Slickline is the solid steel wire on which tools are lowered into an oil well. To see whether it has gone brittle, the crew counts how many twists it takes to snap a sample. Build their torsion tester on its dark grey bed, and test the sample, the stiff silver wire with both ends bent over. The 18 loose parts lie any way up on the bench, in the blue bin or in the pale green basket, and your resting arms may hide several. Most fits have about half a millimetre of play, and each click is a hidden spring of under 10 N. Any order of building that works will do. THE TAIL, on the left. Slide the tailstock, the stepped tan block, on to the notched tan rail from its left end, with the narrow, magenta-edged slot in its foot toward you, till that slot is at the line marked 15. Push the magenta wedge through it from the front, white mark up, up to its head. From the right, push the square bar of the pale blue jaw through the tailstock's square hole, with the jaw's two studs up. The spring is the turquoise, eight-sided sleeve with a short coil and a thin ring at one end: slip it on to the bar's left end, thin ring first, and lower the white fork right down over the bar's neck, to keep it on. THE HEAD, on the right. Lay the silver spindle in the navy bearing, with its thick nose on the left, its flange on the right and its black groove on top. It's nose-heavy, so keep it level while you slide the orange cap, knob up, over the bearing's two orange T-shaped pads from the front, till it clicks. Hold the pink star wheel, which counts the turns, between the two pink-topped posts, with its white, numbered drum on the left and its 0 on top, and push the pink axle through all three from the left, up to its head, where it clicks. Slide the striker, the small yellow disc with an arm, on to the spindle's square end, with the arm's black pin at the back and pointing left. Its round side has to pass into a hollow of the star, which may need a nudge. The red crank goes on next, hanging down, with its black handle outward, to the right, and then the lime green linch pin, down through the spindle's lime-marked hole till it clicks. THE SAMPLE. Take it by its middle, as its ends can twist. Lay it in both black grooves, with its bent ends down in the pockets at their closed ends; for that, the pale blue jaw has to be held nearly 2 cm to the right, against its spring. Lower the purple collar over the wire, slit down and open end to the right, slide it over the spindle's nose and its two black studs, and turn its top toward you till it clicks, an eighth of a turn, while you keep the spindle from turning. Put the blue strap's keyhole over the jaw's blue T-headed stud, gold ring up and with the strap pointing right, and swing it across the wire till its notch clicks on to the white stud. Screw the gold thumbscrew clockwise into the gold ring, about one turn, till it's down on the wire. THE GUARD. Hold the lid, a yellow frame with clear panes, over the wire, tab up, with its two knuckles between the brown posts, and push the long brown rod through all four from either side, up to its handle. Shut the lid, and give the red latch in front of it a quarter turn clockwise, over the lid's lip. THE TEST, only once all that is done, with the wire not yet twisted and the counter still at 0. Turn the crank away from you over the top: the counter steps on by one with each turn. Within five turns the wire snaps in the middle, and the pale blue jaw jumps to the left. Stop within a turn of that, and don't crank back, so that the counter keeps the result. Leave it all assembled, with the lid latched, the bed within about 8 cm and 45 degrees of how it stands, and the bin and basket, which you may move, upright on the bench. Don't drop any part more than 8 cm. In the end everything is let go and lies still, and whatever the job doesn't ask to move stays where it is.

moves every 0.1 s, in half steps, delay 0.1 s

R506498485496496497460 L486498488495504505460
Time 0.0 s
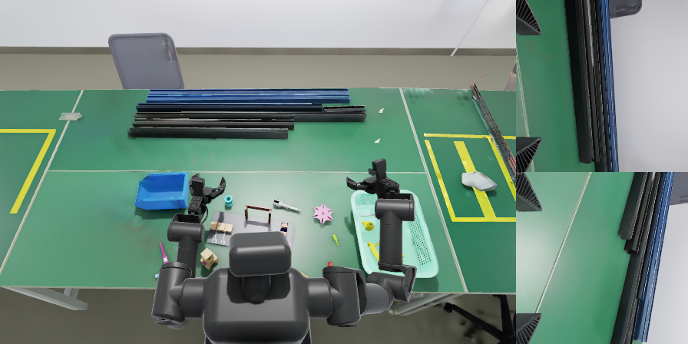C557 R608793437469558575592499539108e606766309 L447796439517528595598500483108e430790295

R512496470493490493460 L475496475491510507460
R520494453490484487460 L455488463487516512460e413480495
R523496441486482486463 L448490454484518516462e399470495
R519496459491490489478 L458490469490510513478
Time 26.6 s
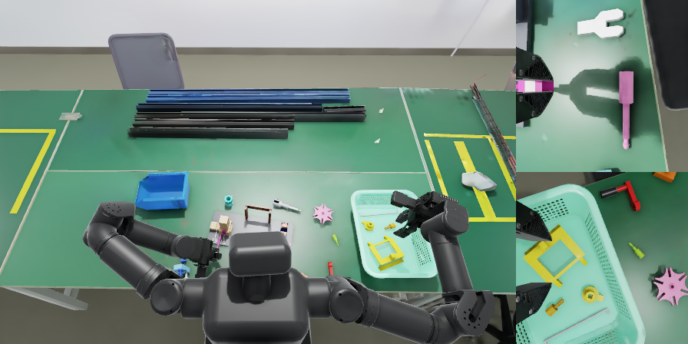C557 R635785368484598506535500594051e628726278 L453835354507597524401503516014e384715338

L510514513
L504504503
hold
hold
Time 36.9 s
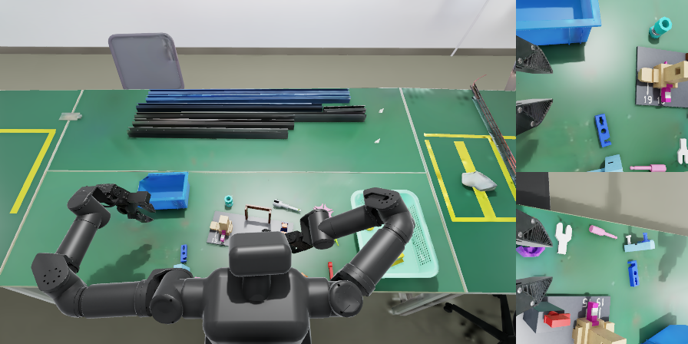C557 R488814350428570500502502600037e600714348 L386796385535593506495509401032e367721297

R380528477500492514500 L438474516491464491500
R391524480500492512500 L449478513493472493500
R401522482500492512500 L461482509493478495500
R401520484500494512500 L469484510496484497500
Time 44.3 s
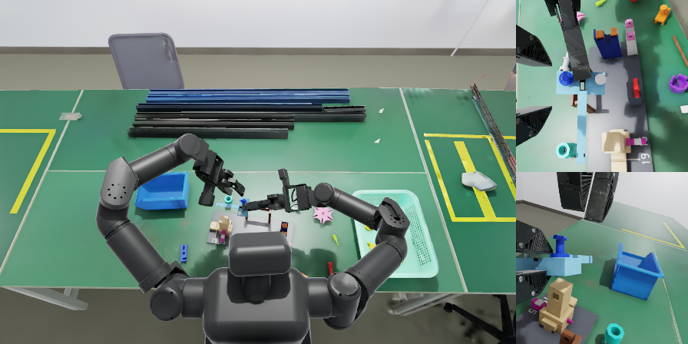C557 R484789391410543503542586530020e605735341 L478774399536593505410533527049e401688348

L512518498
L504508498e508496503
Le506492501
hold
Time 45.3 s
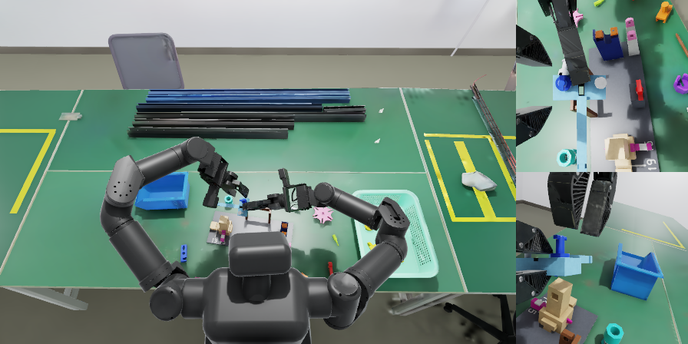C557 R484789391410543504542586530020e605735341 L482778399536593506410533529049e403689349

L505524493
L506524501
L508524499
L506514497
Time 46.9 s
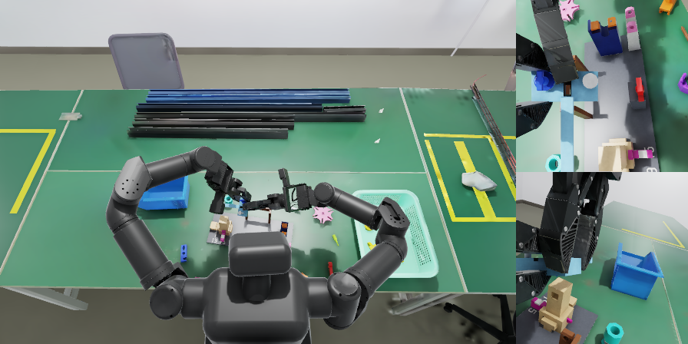C557 R485789391410543504542585530020e605735341 L485788399535593506409532528036e405693352

L502500498500500498465
L502500498500500500465
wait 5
R500500500
R500500500500500500520
R500500500500500500520
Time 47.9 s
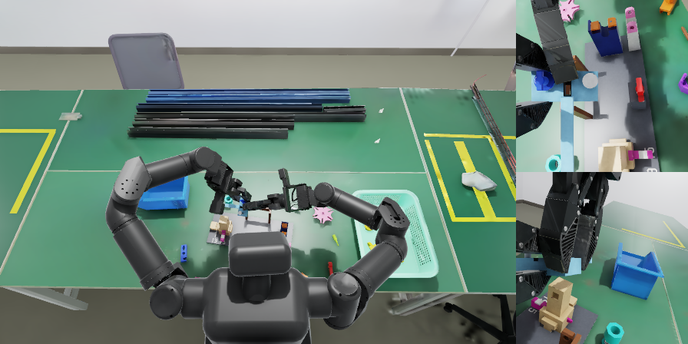C557 R485789391410543504542585530020e605735341 L485788399535593507410532528036e405693352

R500500500500500500518
R504506499500500498507
R504506499
R502506500
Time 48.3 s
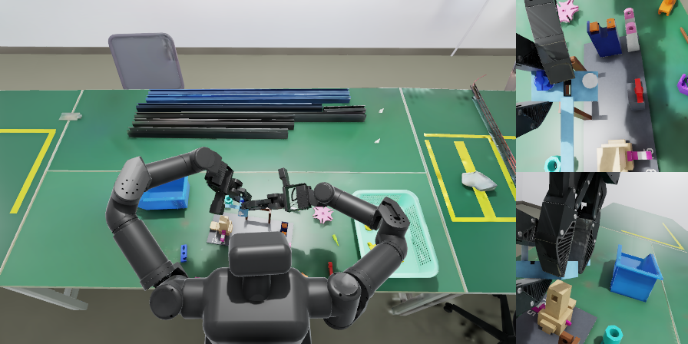C557 R484788391410543504542586530038e605735341 L485788398536593506410533528036e405693352

R502504500
R502504500
hold
hold
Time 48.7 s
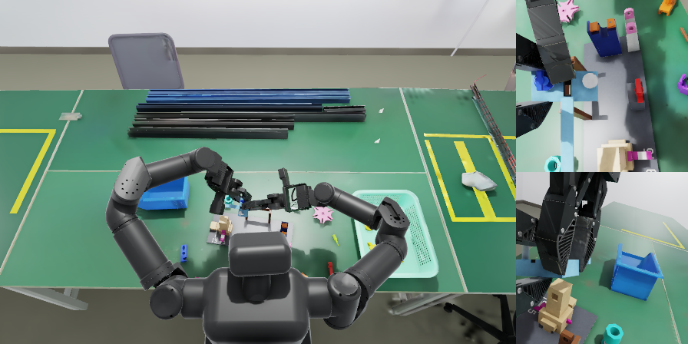C557 R484789391410543504542585530038e605735341 L485788398536593506410533528036e405693352

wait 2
R518492498
R536484497
R546476500
R545474502
R546474500502498502500
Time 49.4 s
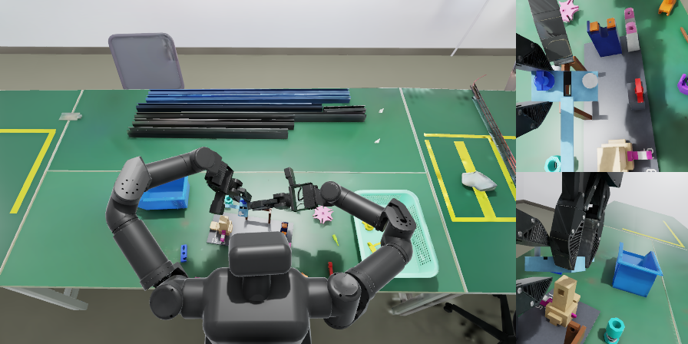C557 R491787391410544503543585530038e609732338 L485788398536593506410533528036e405693352

R546474500504498499500
R563480502516492496500 L506512497495500505490
R575482500528482494500 L513526494489498511490
R569492503533478492500 L526552485482498520490
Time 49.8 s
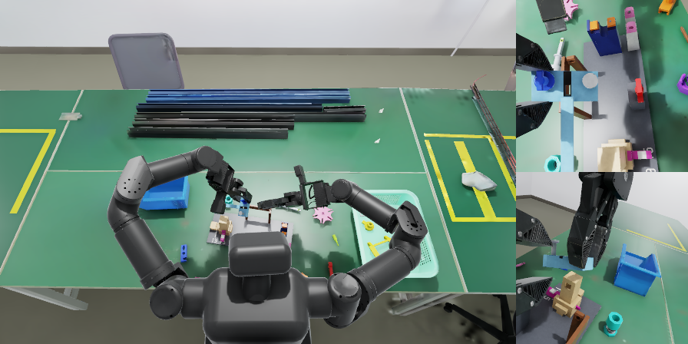C557 R503783390411545501542582539038e614728333 L486789398533594505409531527036e409693354

R553498503535478491500 L532568480479496527490
R544504498537476491500 L539582475476496531490
R544506498539474491500 L541588475472496534490
R540504499535476491500e515480478 L537586477474496532490
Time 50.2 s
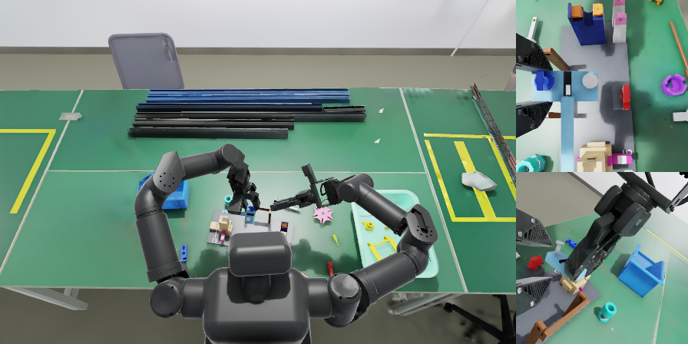C557 R516785390415552498537562569038e618725328 L494804394511599488403513520036e430701362

R536502497531480492500e515480478 L530578482479496527490
R534504498527482492500 L519568488484496520490e565602506
R530504496524484495500 L515560488488498514490e536616497
R526506497522484495500 L511550489491498505490
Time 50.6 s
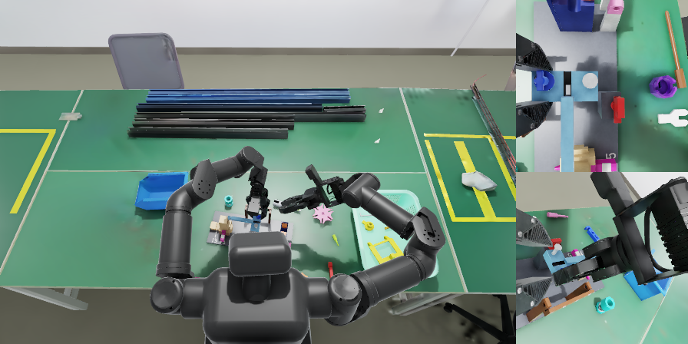C557 R522786390418557498531547583038e620722325 L497816392496598478402499518036e447715366

R524506497520486495500 L511540489494498499490
R536510495528480494500 L501524496
R548514494537474491500 L498512496
R548516494535476489500 L499506496
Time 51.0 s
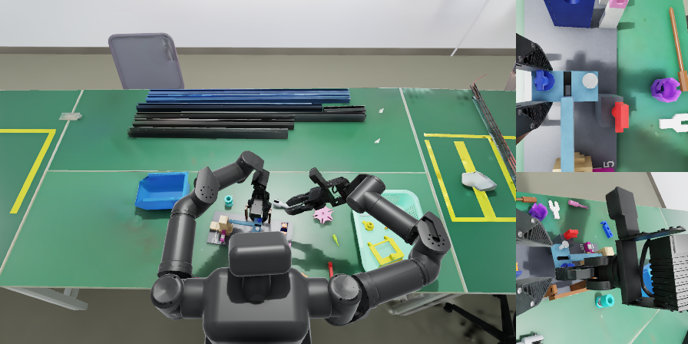C557 R529787391421561499520527594038e622722320 L498822391495597476401499517036e449726365

R539512493529478492500 L499504496e490522497
R530510494524482495500 L499502496e488526498
R526510495520486495500 L505502493
R520508495514490496500 L503502496
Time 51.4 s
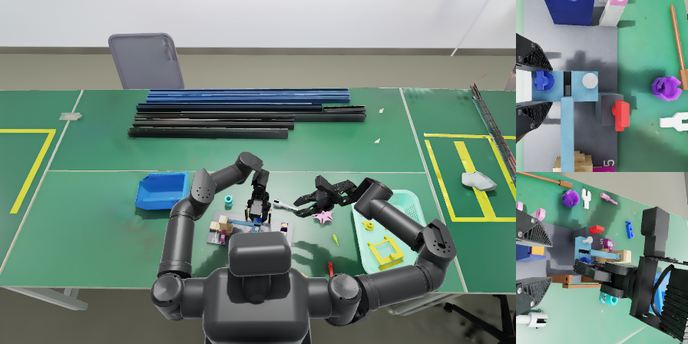C557 R537789390425566502506505600038e625721315 L498823391495597475401499516036e448729364

R518506496510492497500
R510504497506496499500
R504502498 Le494514497
Le494514499
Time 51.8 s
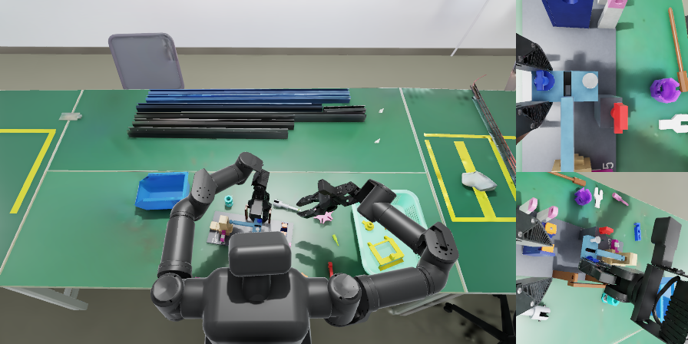C557 R540790390426567503502498600038e625721313 L498823391495597475401499517036e448729364

hold
hold
hold
hold
hold
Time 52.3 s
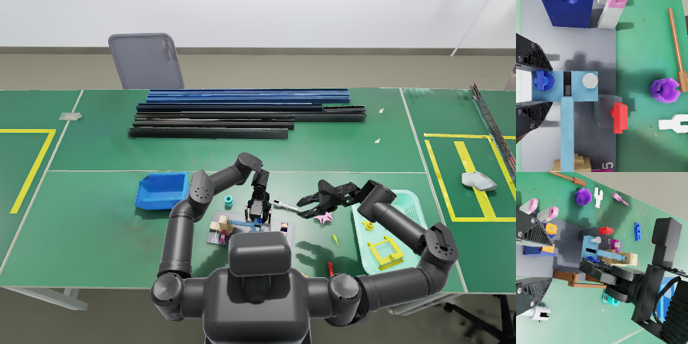C557 R540790390426567503502498600038e625721313 L499823391495597475401499517036e447730364

hold
hold
hold
L498500496
L495502495500500502490
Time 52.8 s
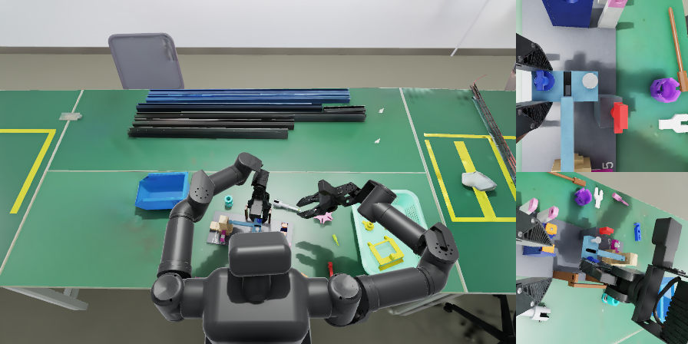C557 R540790390426567503502499600038e625721313 L498823391495597475401499516036e447731364

L496500497
hold
hold
hold
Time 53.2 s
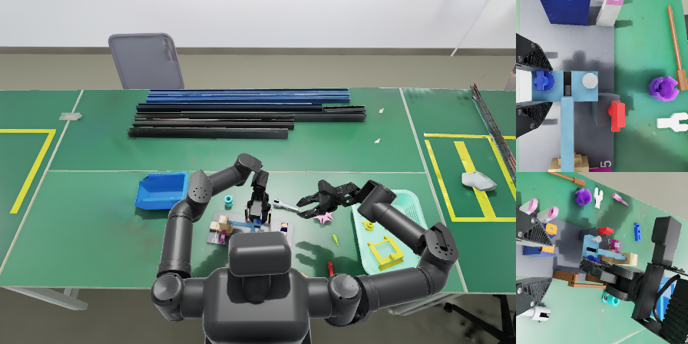C557 R540790390426567503502499600038e625721313 L498823390494597475401498517036e446730364

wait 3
L496500501
L492500501
L492500501
L494500501e486514498
L494500501e486516498
L496502499
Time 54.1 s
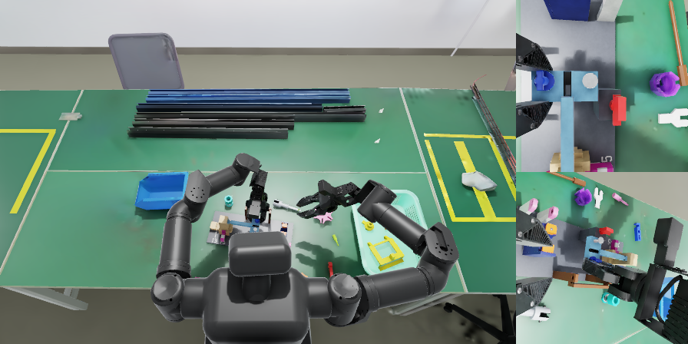C557 R540790390426567503502499600038e625721313 L496823391494597476401498517036e444731364

L494500501
L492502501502500502490
L490502501
L488500502
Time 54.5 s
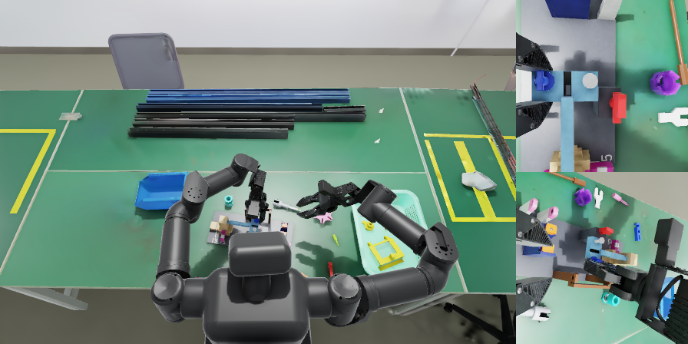C557 R540790390426567503502499600038e625721313 L495823391494597476401498516036e443732364

L488500504e492514497
L486500504e492516497
L488500502
L488500502
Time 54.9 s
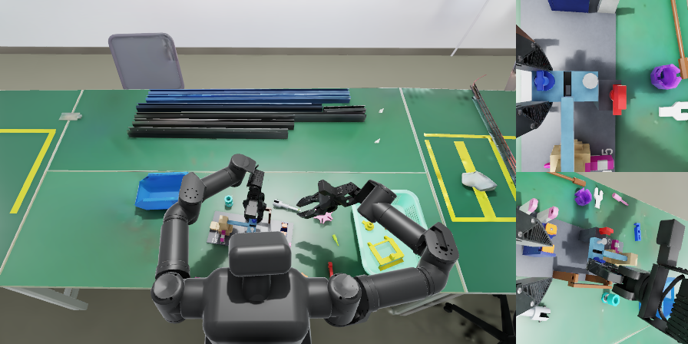C557 R540790390426567503502499600038e625721313 L492823391493597476401497516036e441733364

L488500502
L488500502
L486500502
L488498502
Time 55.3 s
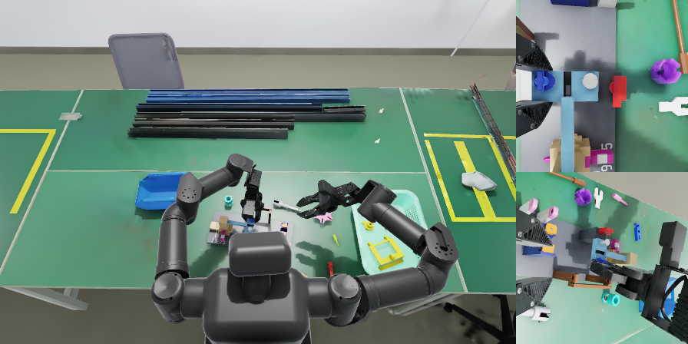C557 R540790390426567503502499600038e625721313 L489823392493597476401497516036e438733364

L490498501
L488500502
L486500504
L488500504e492510497
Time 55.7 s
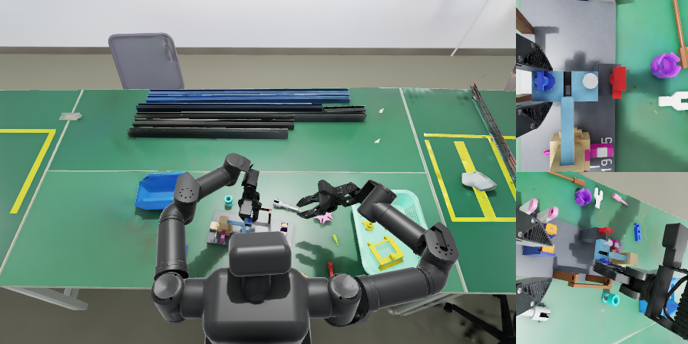C557 R540790390426567503502499600038e625721313 L487823392493597476401497516036e437733364

L488500502e492512497
L488500502
L486500502
L486500502
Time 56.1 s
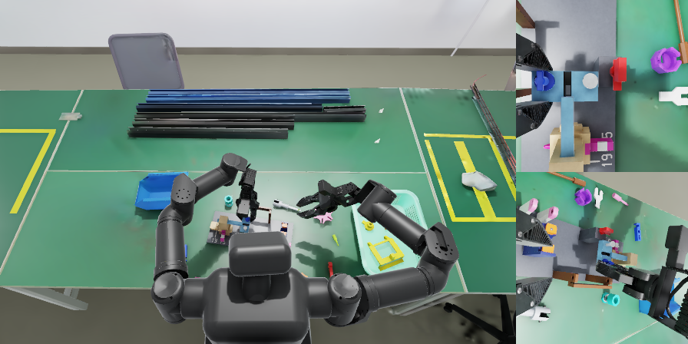C557 R540790390426567503502499600038e625721313 L485823393493597476401497516036e435734363

L486500502
L488500502
L488500502
L488500502
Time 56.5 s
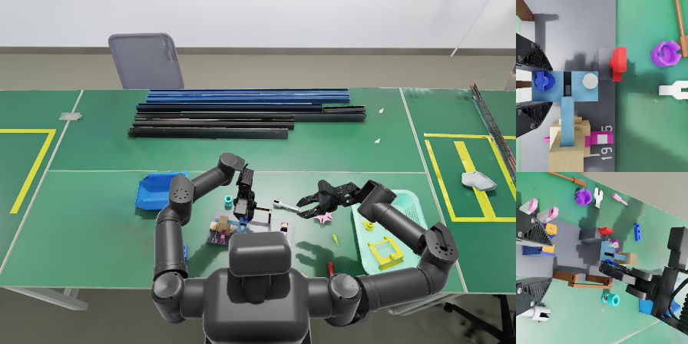C557 R540790390426567503502499600038e625721313 L482823393493597476401497516036e433734363

L488498502
L488498502
L488500504
L488500504
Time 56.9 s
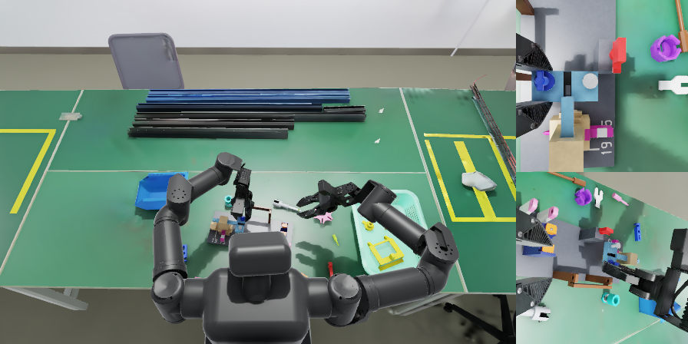C557 R540790390426567503502499600038e625721313 L479823393493597476401497516036e432734363

L486500504
L486500502
L486500502
L488500502
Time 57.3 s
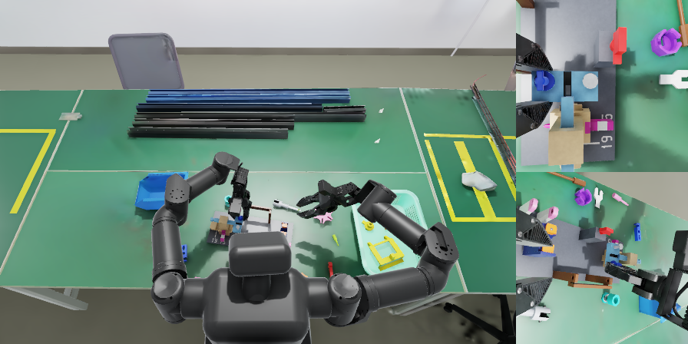C557 R540790390426567503502499600038e625721313 L477823394493597476401497516036e430734363

L490500501
L488500504
L486500504
L486500504
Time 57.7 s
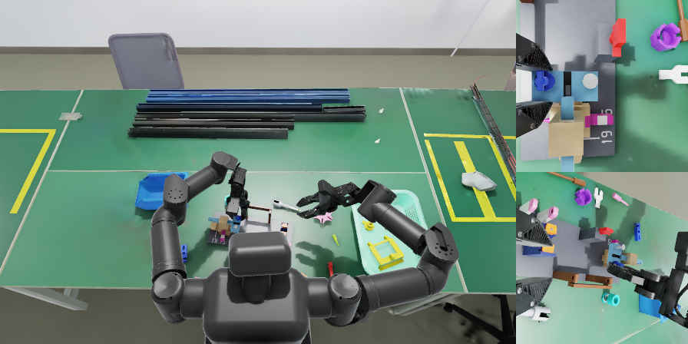C557 R540790390426567503502499600038e625721313 L474823394493597476401497517036e429734362

L486500502
L486500502
L488500502
L492500501
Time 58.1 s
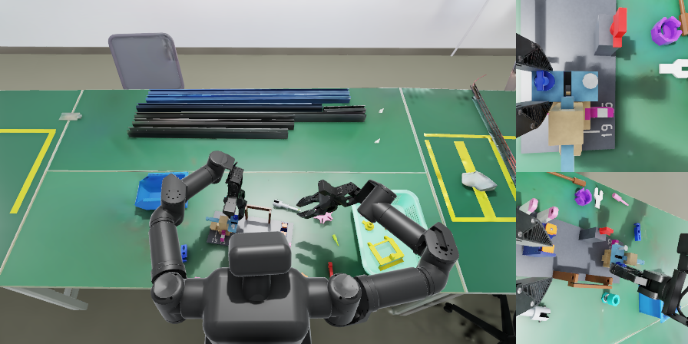C557 R540790390426567503502499600038e625721313 L472823395493597476401497516036e427733362

L492500501
L490500501
L490498501
L496498501
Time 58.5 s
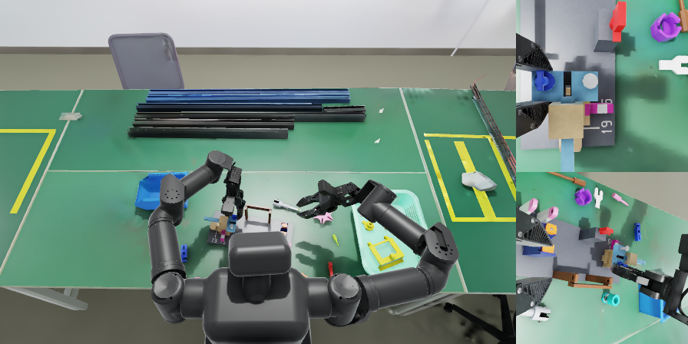C557 R540790390426567503502499600038e625721313 L470823395493597476401497516036e427733362

Le502508498
hold
hold
hold
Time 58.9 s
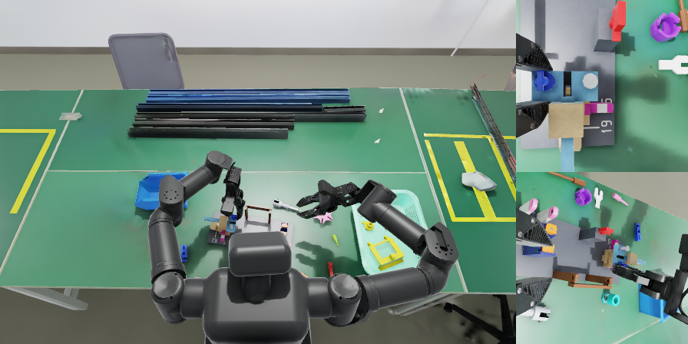C557 R540790390426567503502499600038e625721313 L470823395493597476401497516036e426734362

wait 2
L500500500
L500500500500500500520
L500500500500500500520
L500500500500500500518
L504502498500500500508
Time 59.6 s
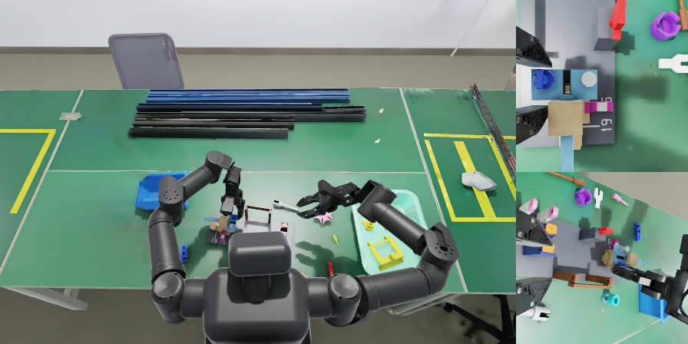C557 R540790390426567503502499600038e625721313 L470823395493597476401497517050e426734362

hold
hold
hold
hold
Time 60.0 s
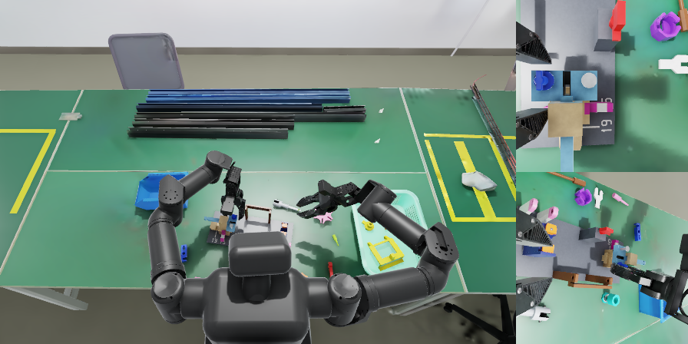C557 R540790390426567503502499600038e626721313 L470823395493597476401497517055e426734362

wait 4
R518500498499504494500 L501480506
R538500497498506488500 L501460510
R566494498497512480500 L501440524506504497500
R582490497499516474500 L498430531509510493500
R600486495498518470500 L490454534518518486500
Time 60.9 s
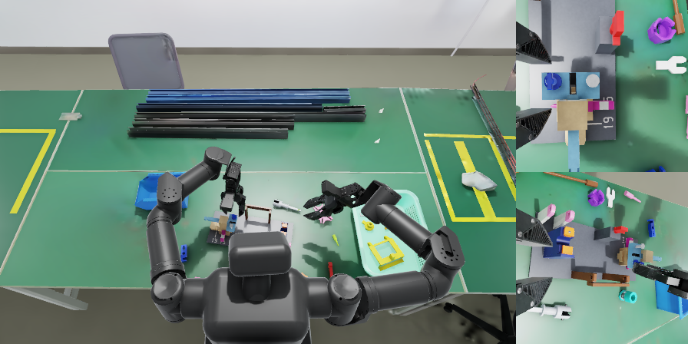C557 R549791388434575505508501600038e627719308 L470815397494597478402498519055e425731362

R610486494498520468500 L484484532524522483500
R596488496498518472500 L485504522522522483500
R576488496499514478500 L492508517518520484500
R554490499500510484500 L494510513516518484500e460504485
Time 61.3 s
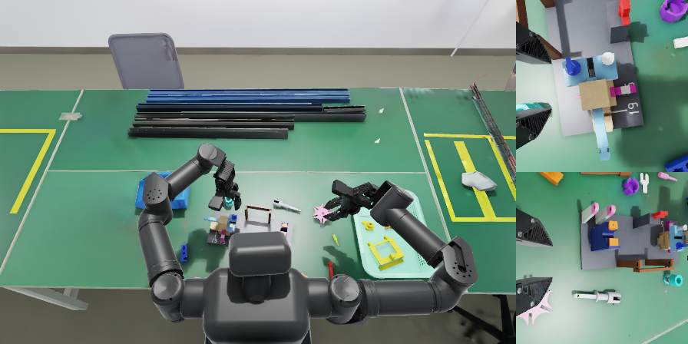C557 R570790387452587510521500598038e629715300 L467812403502600494406504534055e417729360

R540492501500508488500 L492508513516516486500e460500483
R526494501499506492500 L488508514517518488500
R520494499499504494500 L490508513516518486500
R510496501 L490512513518520484500
